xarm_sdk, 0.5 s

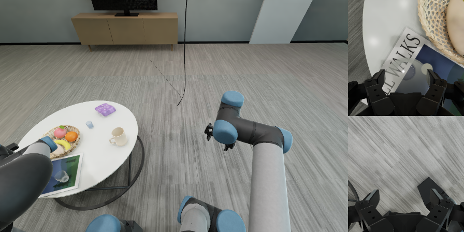R 323 -248 252, -1 -1 -100, -67 -74 1, 85. L 291 752 93, 17 16 -97, 71 -70 1, 70. Camera -90 -20 881, 70 -2 -72, -3 -100 0
right.set_servo_cartesian([322.6, -248.1, 251.7, 179.3, 0.2, -42.3])
right.set_gripper_position(850)
left.set_servo_cartesian([291.0, 752.0, 93.1, 179.7, -13.7, 45.5])
left.set_gripper_position(703)

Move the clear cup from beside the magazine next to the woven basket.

right.set_servo_cartesian([322.6, -248.1, 251.6, 179.3, 0.2, -42.3])
left.set_servo_cartesian([292.2, 750.9, 102.4, 179.8, -13.8, 45.3])
left.set_gripper_position(225)
